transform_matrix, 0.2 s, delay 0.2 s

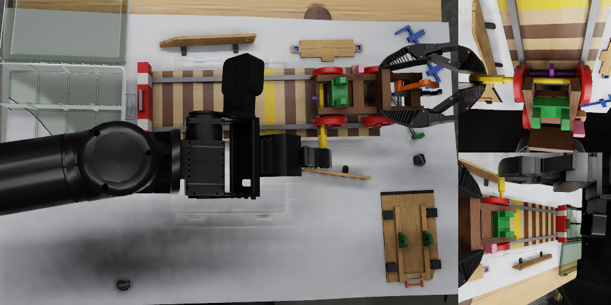R 421 -282 148, 0 80 -61, 100 0 0, 60. L 323 -198 101, 0 -78 -63, -1 -63 78, 12. Camera 295 -1 699, 7 -10 -99, -1 -100 9
right matrix: -0.002 1.000 -0.003 0.421 0.606 0.003 0.795 -0.282 0.795 -0.001 -0.606 0.148; gripper: 0.060
left matrix: 1.000 -0.005 -0.002 0.323 -0.005 -0.626 -0.780 -0.198 0.003 0.780 -0.626 0.101; gripper: 0.012

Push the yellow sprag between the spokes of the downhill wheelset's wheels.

right matrix: -0.001 1.000 -0.003 0.421 0.606 0.004 0.795 -0.282 0.795 -0.001 -0.606 0.148; gripper: 0.020
left matrix: 1.000 -0.006 -0.002 0.334 -0.005 -0.626 -0.779 -0.198 0.003 0.779 -0.626 0.102; gripper: 0.000
